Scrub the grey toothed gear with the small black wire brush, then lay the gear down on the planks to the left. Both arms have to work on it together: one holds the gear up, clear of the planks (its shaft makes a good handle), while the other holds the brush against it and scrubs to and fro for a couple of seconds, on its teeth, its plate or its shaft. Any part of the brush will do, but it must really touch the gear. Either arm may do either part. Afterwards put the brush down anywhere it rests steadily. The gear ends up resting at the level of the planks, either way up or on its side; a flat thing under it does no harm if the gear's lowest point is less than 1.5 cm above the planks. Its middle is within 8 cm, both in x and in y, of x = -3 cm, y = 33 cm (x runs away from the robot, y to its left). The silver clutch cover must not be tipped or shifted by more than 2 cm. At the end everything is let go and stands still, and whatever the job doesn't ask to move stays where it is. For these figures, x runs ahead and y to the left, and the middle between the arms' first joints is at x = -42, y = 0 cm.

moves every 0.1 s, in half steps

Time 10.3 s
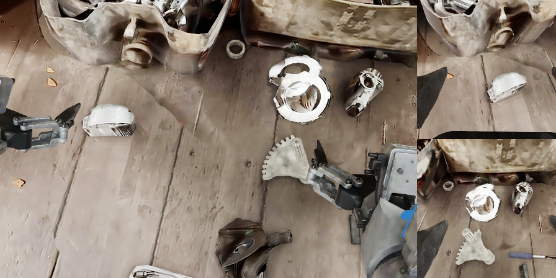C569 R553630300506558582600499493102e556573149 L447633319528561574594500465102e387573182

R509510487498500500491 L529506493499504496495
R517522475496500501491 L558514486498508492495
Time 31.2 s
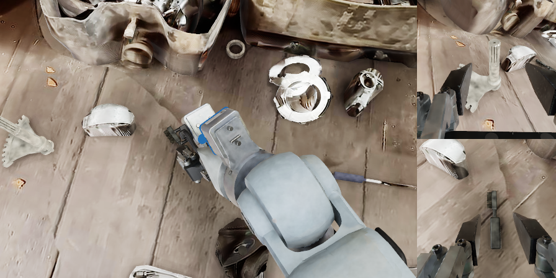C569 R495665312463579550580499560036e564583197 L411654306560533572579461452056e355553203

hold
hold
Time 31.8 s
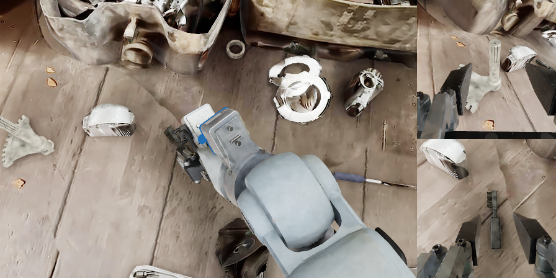C569 R495665312463579550580499560036e564583197 L411654306560533572579461452056e355553203

done
